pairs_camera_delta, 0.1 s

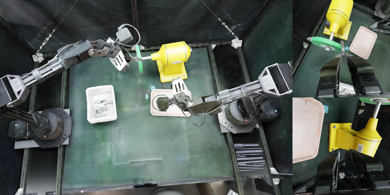R 134 -58 944, -18 -43 88, -30 -83 -47, 24. L -63 -170 870, 62 1 78, 49 78 -40, 8. Camera 1044, -1 -32 -95

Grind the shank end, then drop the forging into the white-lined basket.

R: position x=+16 y=+11 z=+11 rotation rx=-5.4 ry=+0.5 rz=+1.9 grip=+1 | L: position x=+4 y=-8 z=-12 rotation rx=+2.9 ry=-6.3 rz=-1.3 grip=-8
